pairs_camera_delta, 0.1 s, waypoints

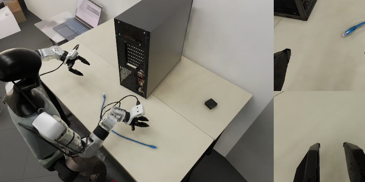R 45 152 983, 85 31 43, 6 75 -66, 24. L -286 -120 1129, 84 49 24, -30 78 -54, 75. Camera 905, 0 -66 -75

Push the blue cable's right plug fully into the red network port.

R: position x=+3 y=+24 z=-16 rotation rx=-0.2 ry=+2.8 rz=+1.2 grip=+5 | L: position x=+0 y=+1 z=+0 rotation rx=+0.5 ry=+0.0 rz=-0.3 grip=+1
